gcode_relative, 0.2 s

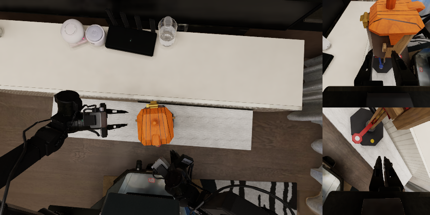R 251 -88 91, 63 24 -74, 70 -59 41, 3. L 370 86 210, 14 -92 -37, -99 -14 -2, 36. Camera 384 -34 870, 5 1 -100, 8 -100 -1

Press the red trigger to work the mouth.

T1 G91 G1 X-5.4 Y3.4 Z-11.2 A-2.7 B1.3 C2.3 S1.7
T2 G91 G1 X2.6 Y2.2 Z-22.7 A1.6 B0.5 C-0.3 S36.0
